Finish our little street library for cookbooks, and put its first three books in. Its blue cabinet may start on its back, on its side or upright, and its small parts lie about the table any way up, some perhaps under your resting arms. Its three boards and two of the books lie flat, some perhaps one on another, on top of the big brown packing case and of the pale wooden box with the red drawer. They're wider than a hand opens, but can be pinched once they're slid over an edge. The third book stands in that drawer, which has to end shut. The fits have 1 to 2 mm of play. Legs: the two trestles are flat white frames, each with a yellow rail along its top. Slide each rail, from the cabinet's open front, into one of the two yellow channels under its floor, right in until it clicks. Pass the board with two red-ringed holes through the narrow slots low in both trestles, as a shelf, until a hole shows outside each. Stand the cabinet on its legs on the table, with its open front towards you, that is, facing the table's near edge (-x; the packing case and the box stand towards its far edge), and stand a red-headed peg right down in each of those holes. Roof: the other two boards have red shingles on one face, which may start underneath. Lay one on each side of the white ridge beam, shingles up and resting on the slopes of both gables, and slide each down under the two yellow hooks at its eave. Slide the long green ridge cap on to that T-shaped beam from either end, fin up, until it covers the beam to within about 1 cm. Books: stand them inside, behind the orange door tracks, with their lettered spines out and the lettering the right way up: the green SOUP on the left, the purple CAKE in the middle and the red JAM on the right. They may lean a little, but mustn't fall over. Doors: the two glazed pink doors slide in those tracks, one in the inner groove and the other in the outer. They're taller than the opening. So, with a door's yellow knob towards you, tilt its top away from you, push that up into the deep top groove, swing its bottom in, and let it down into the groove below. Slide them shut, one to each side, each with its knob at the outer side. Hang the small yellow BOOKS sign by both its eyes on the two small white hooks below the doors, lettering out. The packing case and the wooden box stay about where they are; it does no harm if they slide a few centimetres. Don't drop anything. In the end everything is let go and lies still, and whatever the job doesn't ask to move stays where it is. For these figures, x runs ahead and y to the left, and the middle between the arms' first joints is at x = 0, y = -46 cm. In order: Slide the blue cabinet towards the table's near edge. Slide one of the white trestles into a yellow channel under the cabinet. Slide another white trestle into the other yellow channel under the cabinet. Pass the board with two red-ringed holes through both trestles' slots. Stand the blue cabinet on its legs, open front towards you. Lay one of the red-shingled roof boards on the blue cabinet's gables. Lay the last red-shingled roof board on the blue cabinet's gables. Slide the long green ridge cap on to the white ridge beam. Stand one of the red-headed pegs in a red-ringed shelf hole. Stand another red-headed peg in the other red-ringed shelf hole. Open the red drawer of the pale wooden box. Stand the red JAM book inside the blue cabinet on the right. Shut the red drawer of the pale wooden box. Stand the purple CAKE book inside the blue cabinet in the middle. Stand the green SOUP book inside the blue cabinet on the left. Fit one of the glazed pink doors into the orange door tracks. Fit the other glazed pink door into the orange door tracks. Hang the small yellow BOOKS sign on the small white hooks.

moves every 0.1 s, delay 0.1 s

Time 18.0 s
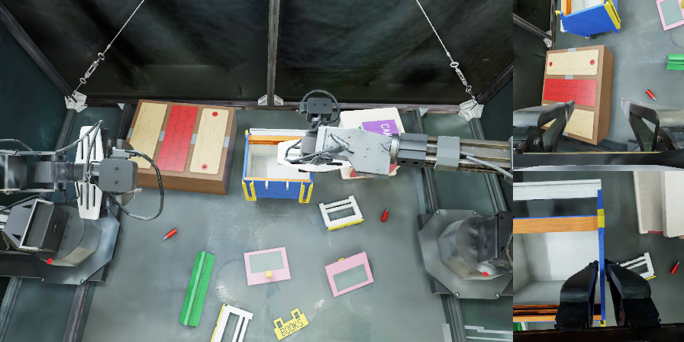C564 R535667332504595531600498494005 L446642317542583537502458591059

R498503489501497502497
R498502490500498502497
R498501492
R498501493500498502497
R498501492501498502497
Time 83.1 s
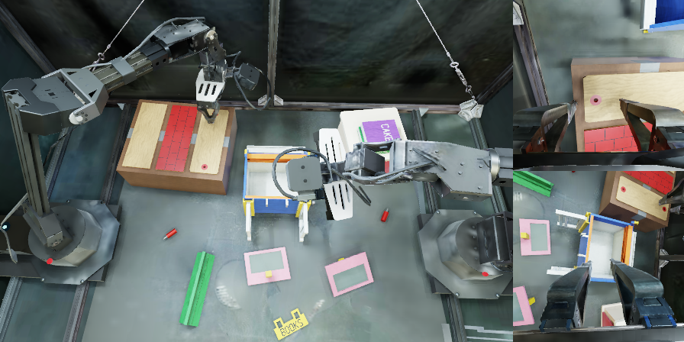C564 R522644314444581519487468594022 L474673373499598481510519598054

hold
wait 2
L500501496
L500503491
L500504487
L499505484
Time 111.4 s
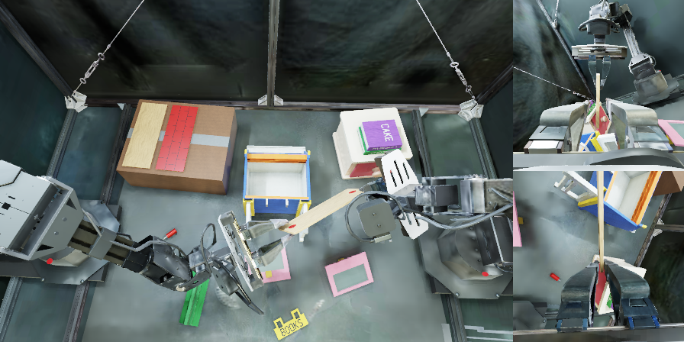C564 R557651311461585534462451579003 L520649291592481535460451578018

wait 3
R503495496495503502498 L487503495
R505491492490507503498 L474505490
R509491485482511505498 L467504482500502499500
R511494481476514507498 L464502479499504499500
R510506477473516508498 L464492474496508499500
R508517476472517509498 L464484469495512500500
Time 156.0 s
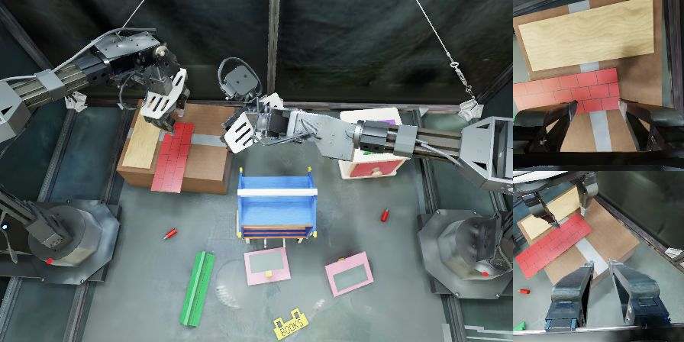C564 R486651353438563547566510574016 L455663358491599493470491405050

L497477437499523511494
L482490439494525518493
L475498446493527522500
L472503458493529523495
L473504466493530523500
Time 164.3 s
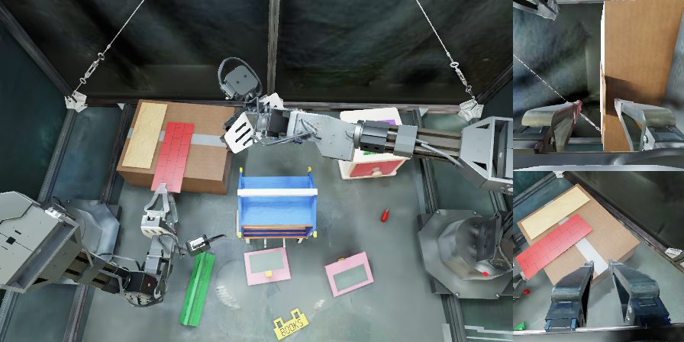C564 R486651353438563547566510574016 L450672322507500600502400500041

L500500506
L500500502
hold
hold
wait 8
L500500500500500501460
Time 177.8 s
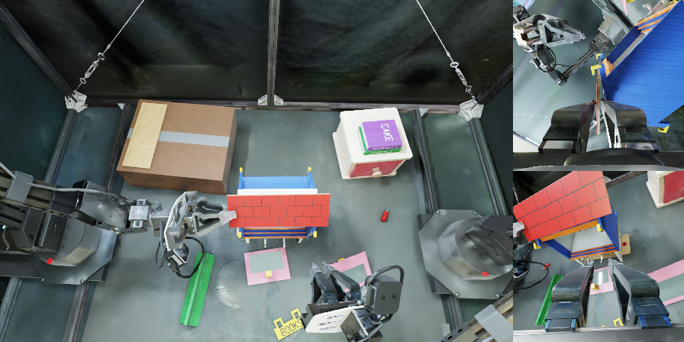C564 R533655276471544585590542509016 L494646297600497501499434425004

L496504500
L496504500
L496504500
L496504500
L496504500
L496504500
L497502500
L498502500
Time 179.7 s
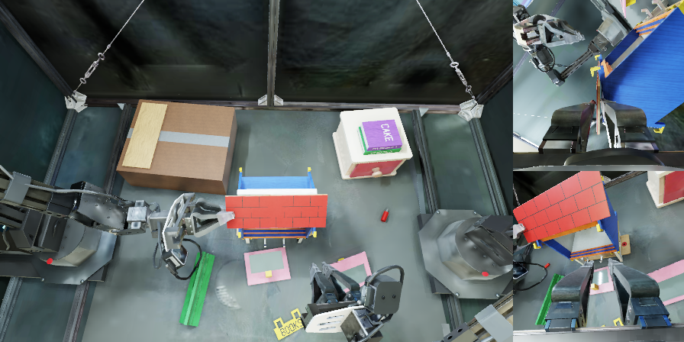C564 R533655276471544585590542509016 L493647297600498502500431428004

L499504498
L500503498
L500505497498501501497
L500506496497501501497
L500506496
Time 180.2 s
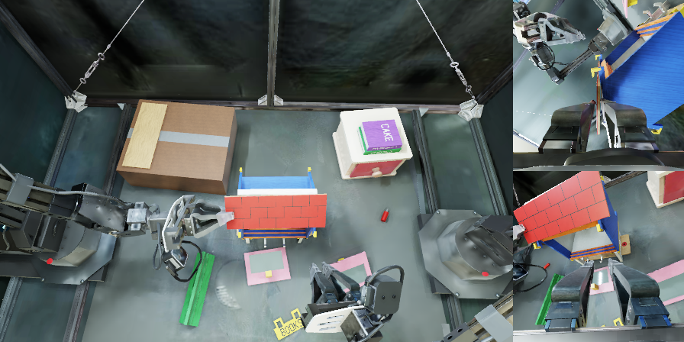C564 R533655276471544585590542509016 L493647297600497503500430429004

L500505496
L500505498496500501497
L500505498494500501497
L500505499492501501497
L500505498492501500497
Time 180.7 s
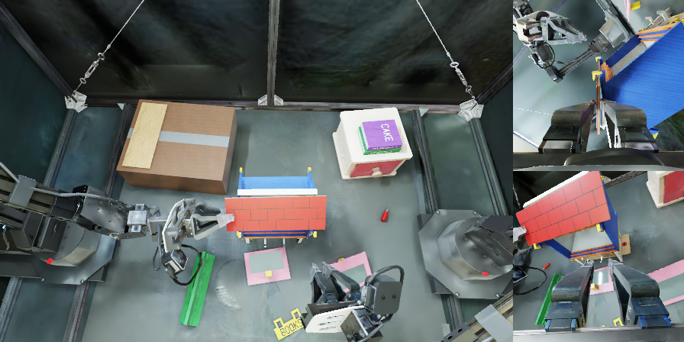C564 R533655276471544585590542509016 L493648296600498502500424435004

L500505498492501500497
L500504499492501500497
L500504499495501501497
L500503498
L500502499
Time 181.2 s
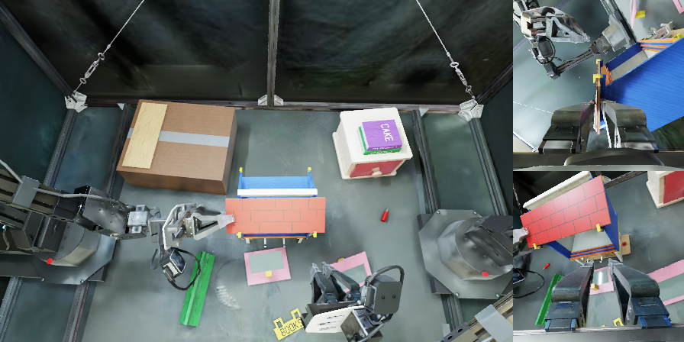C564 R533655276471544585590542509016 L493650296600498502499419442004

L500502499
L500502499
L500502499
L500502499
L500502499
L500501499500500500514
L500502499500500500512
L501501499500500500509
hold
L501498499
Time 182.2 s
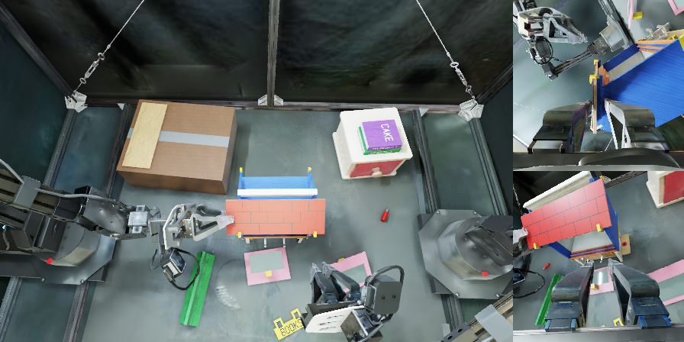C564 R533655276471544585590542509016 L493651297600499503501418442014

L501498498
L501498498
L500499498
L501498498
L501498498
L501498498
L501498498
L501498498
L501498498
L501498498
L501498498
L501498498
L501498497
L501498498
L501498498
L501498498
L501498498
L501498498
L501498498
L501498498
L501498498
L500499498
L501498498
L501498498
L501498498
L501498498
R494487500499499499500 L487498498
R488474499499497497500 L473499497
R476461504497495494500 L462491500499500497500
R466455511496493491500 L459485503497499496500
R456454520495489489500 L461481514491495495507
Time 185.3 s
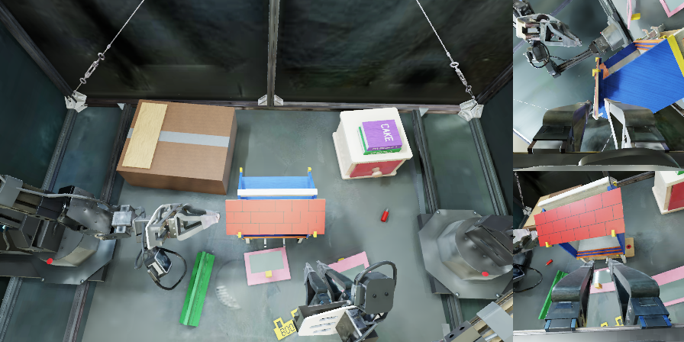C564 R526646277470548582593532515016 L482648297600497503499418443014

R449456526496486489500 L464482523485493497507
R446459533497484491500 L474491537477488501510
R446461537499483492500 L483499548472485505506
R448466542502482493500 L491506550469483507507
R449469544505482495500 L496507550469482507505
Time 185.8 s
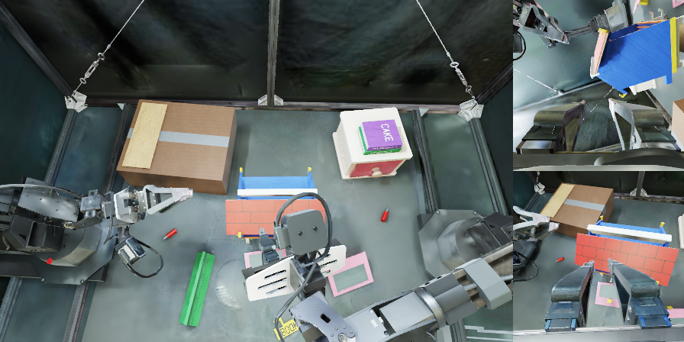C564 R505630292462556573592513538016 L471645312598503521508403476028

R452471549508483496500 L498505547469482506506
R454473551509483497500 L497506547468481506500
R458478556512483497500 L495505546468480506505
R460483559514484498500 L493504544469480505500
R469504553513485499500 L490504541469479504505
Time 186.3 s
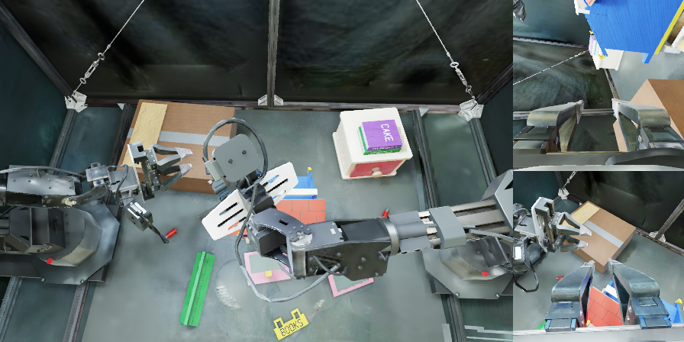C564 R486623316448550569579496562016 L469649331587529540518406529036

R475522545512486499500 L488503540470478503500
R486521525507491499500 L485502536470478501505
R494511509503495499500 L483502534470477501500
R498501499 L481501532471476501505
R499498499 L479501530473476502500
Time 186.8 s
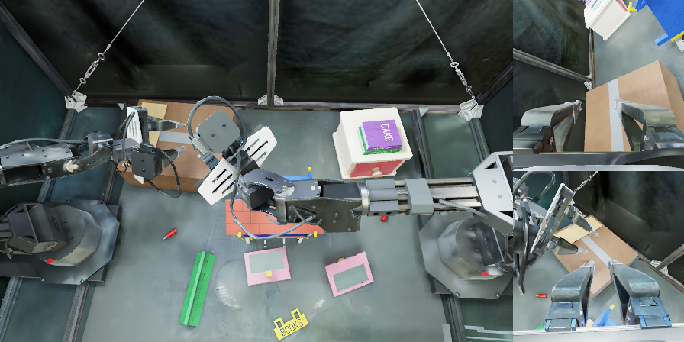C564 R481629328442545568571488569016 L462652345572551547505429570043

R499497499 L477501527474476502500
R499497499 L476500525474475501500
R500497499 L475499523474474500505
R500497499 L474498520474474500505
R499497499 L474496518475473500506
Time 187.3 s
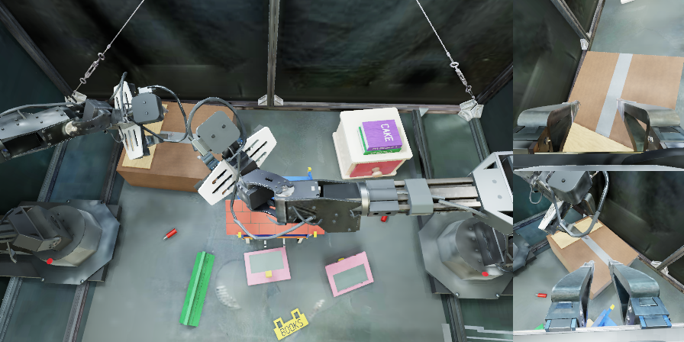C564 R481629328441545568571488569016 L452654355552573544474464590048

R499497499 L473496515475473500500
R499497499 L473496513476473499505
R499497499 L473496511477472499500
R499497499 L474496510477472500500
R500497499 L475497508477472500500
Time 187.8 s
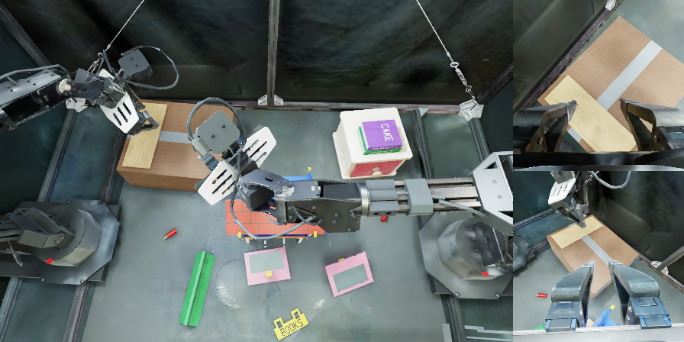C564 R481629328441545568571488569016 L440655359535588531437498577055

R500497500 L475498506478472501500
R500497500 L476499505478471501500
R500497500 L478502503479471501500
R501497500 L479506502479471502500
R501497500 L487520498481473503500
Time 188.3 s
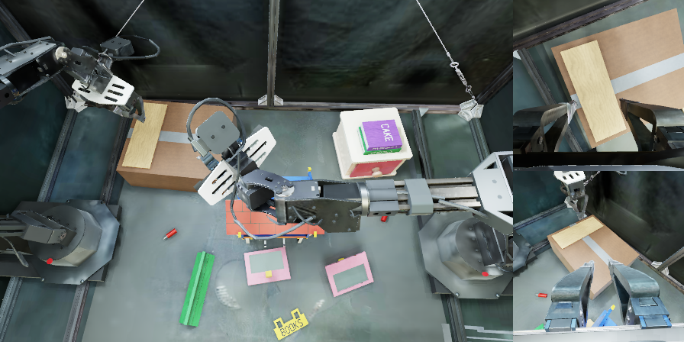C564 R481629327441544567571488570016 L428657360522597508407518533055

L493533495483475503500
L498525496490486502500
R501497500 L499512498496495501500
L499502501
R500498500
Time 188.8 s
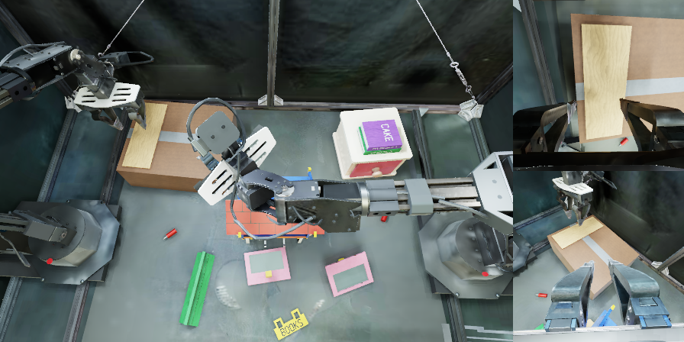C564 R481629327441544567571488570016 L427665358519598498402519510055

hold
R500498500
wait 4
R500498500
R500498500
hold
R501498500
R501498500
hold
hold
hold
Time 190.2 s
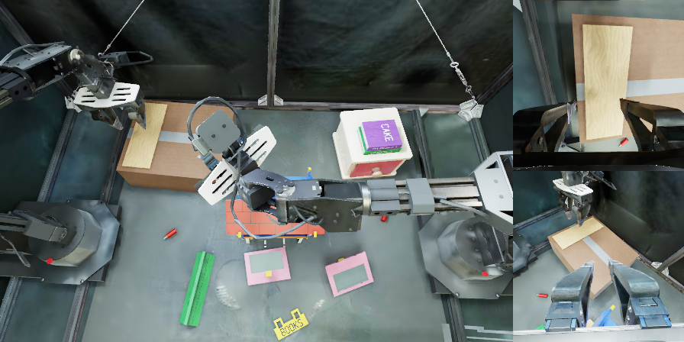C564 R481628327441544567571489570016 L427665359519598498402519509055

L500503500
L501506500
L501507500500499500500
L500508499
L501509499
L501508499
L501508498
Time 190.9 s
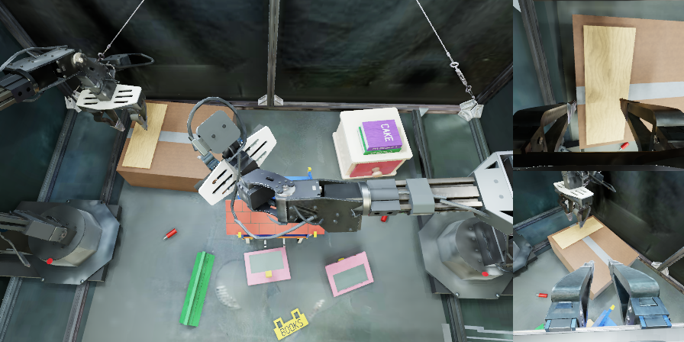C564 R481629327441544567571488570016 L427668359518598499402518509055

L501508498
L501509498
L501510498
L501510498
L501510498
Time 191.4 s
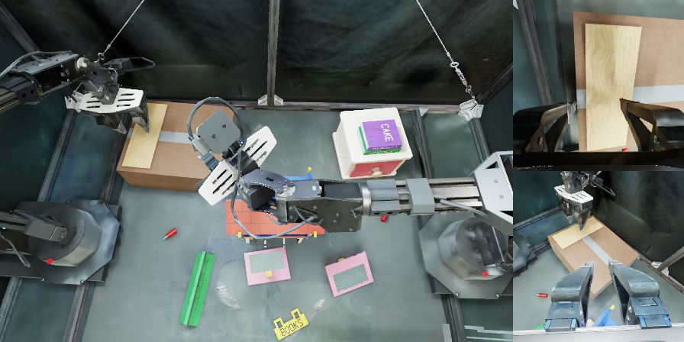C564 R481629327441544567571488570016 L427672359518598499402518508055

L501509498
L501510498
L500500500500500500500
L500500500
L500500499
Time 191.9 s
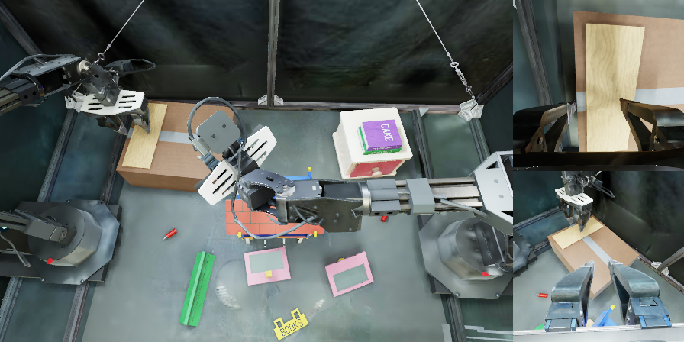C564 R481629327441544567571488570016 L427673359518598499402518508055

L500499499
hold
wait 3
L505498501
L510500500
L514502500
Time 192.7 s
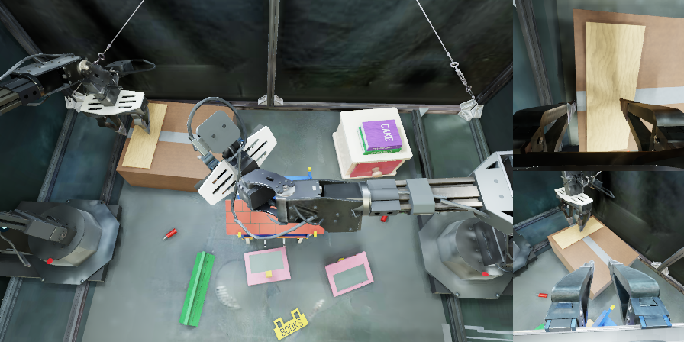C564 R481629327441544567571488570016 L427672359518598499402518507055

L517502499
L518502499
L517501498
L517500497
L517499497
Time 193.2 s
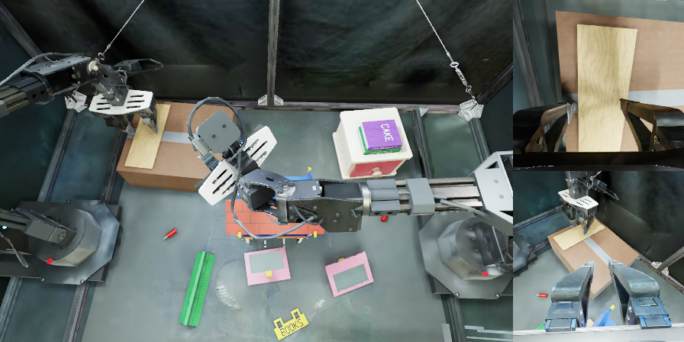C564 R481629327441544567571488570016 L432672359518598499402518507055

L517499497
L517498498
L517499498
L517501499
L517503499
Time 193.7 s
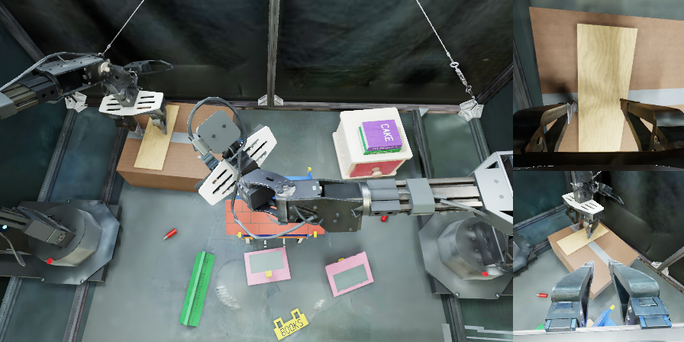C564 R481629327441544567571488570016 L438672358518598498402518507055

L517502499
L517503497
L517504497
L517503496
L517501496499502500500
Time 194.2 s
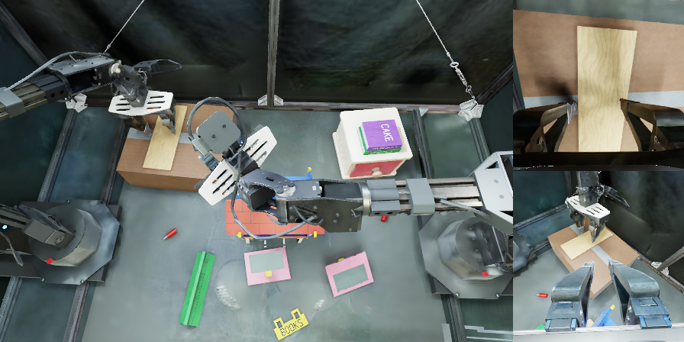C564 R481629327441544567571488570016 L443672359518598500402518507055

L517501496
L515499496
L512499496
L512499496
L512498497
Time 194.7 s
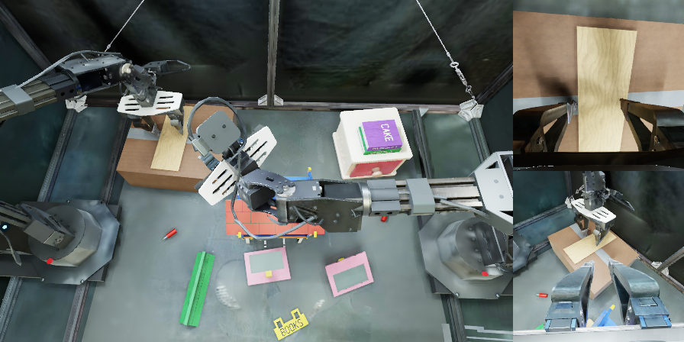C564 R481629327441544567571488570016 L448672358518598498402518508055

L512499497
L509501497
L506500498
L505502498
L505502498
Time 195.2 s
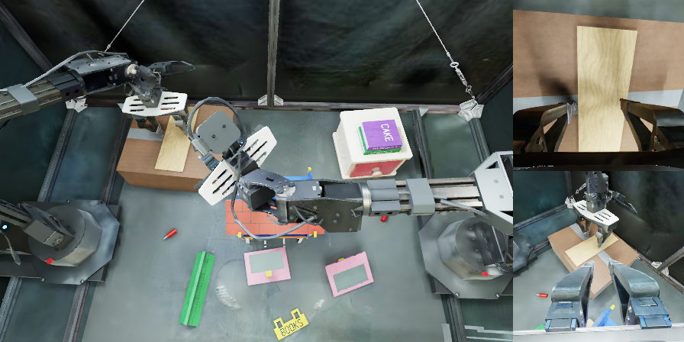C564 R481629327441544567571488570016 L451672358518598498402518508055

L504502498
L500500500
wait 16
L498494500
L497488500
L496482500
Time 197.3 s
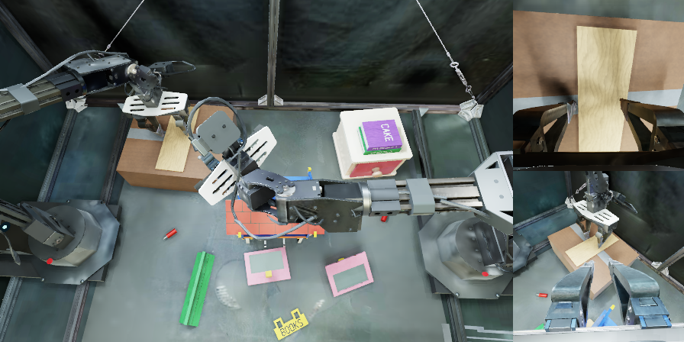C564 R481629327441544567571488570016 L451672358518598498402518508055

L495478501
L496483501
L497489502
L497494501
L498494502
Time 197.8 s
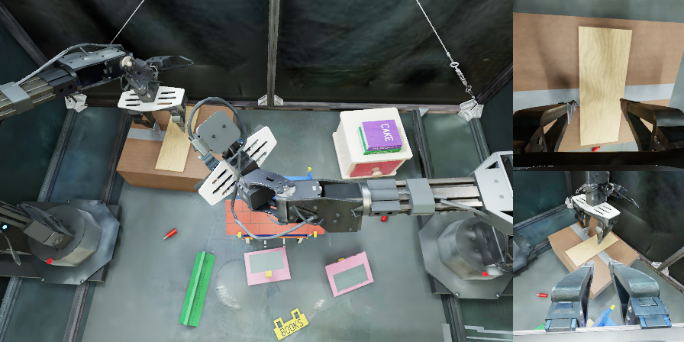C564 R481629327441544567571488570016 L450668357518598497402518508055

L498494502
L498495501
L498495501
L498495501
L498495501
L498495502
L498496502
L499497501
hold
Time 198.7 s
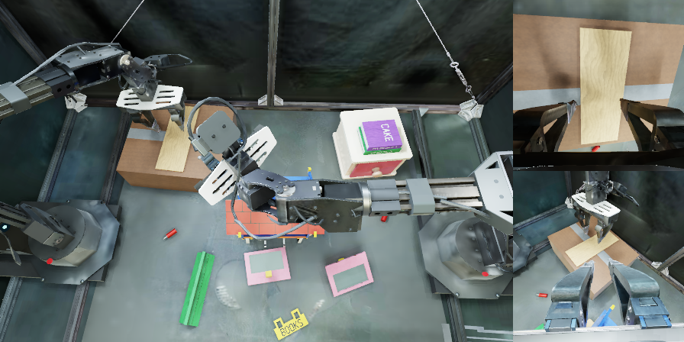C564 R481629327441544567571488570016 L450667358518598498402518508055

hold
hold
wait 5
L500500505500510500500
L502500508500521500500
L502502512499530501500
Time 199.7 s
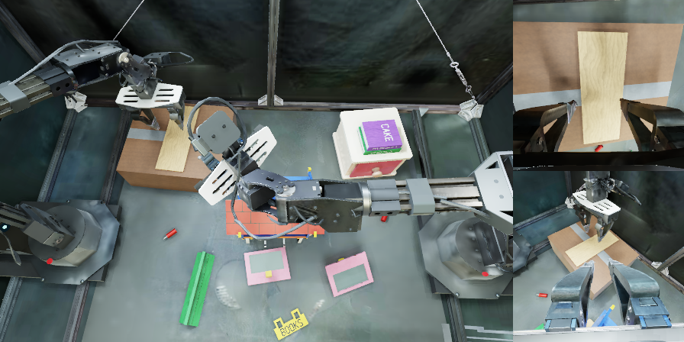C564 R481629327441544567571488570016 L450665359518598497404518521055

L504502513498534501500
L504502513498536501500
L504502514498537500500
L504502514498537500500
L504502514498536500500
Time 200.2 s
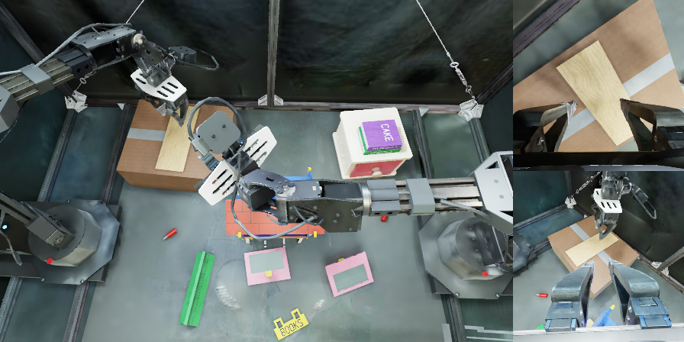C564 R481629327441544567571488570016 L451665365513598488427518566055

L504501514499536500500
L504501514499537500500
L504499515500537500500
L506499515500537500500
L507498514500533500500
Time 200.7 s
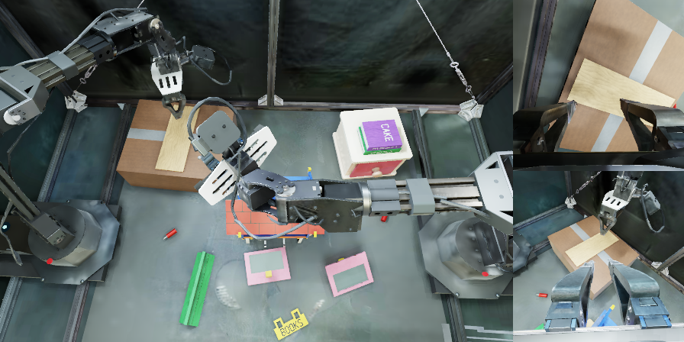C564 R481629327441544567571488570016 L452665373504598482480518596055

L508498512500530500500
L506499506500521500500
L504501502499514501500
L503504497498507501500
L502506494498504501500
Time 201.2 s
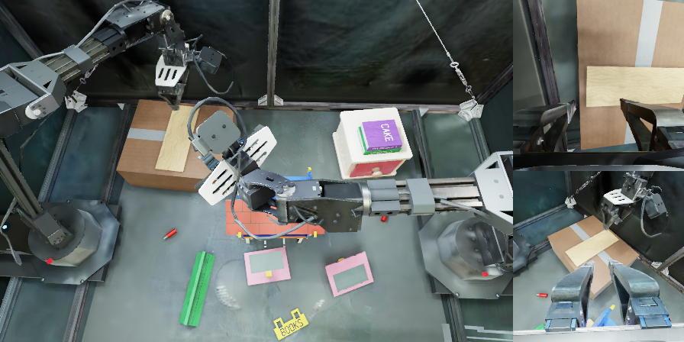C564 R481629327441544567571488570016 L453664377498598482508518598055

L502504494
L503504494
L503504494
L503504493
L502504494
L502504494
L502504494
L502504494
L502504494
L503503494
L502503494
L502503494
L503503494
L502503494
L502503494
L503503494
L503503494
L503503494
L502503494
L502503494
L502503495
L502502497
